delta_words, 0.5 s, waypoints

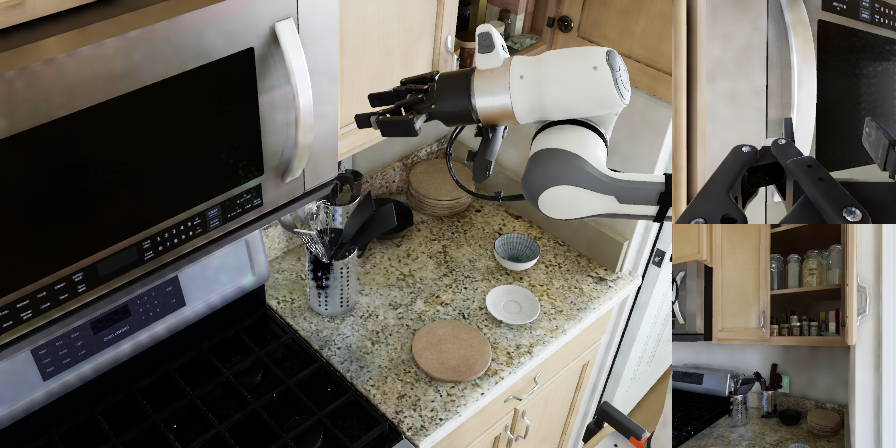R 44 591 951, -88 35 33, -35 0 -94, 56. Camera 1353, 0 65 76, 100 0 0

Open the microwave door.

R left 100 down 35 away 45 ccw 1 close 1
